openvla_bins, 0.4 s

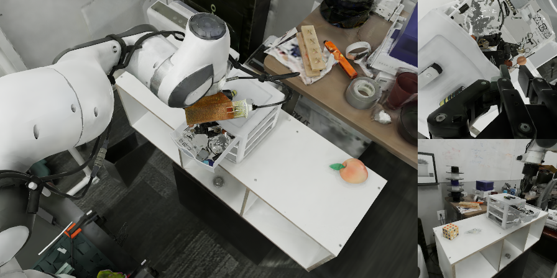R -10 -69 952, -2 38 92, -99 13 -8, 19. Camera 1333, 0 -46 -89

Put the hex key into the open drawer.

124 148 151 129 151 175 26
